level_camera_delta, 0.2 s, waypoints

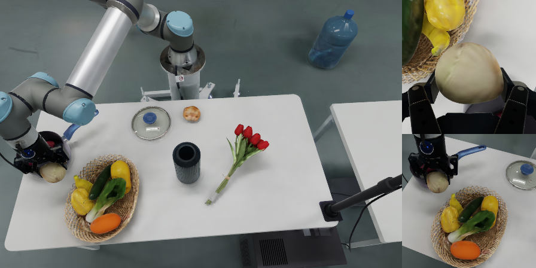R -484 806 292, 6 98 -20, -93 -2 -37, 72. Camera 960, 1 88 48, 100 -1 0

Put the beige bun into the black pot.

R419511566493500495460
